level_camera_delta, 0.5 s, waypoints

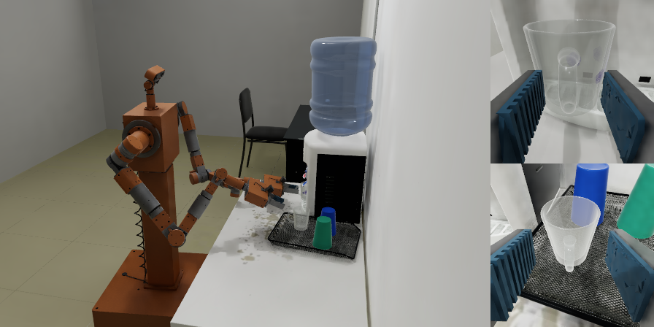R 151 799 1695, 91 42 -3, -4 0 -100, 46. L 245 847 1951, 99 16 -4, -4 0 -100, 36. Base. Camera 922, 0 34 94, 100 0 0

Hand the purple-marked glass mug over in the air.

R500500500500500500499 L504501500500500500492
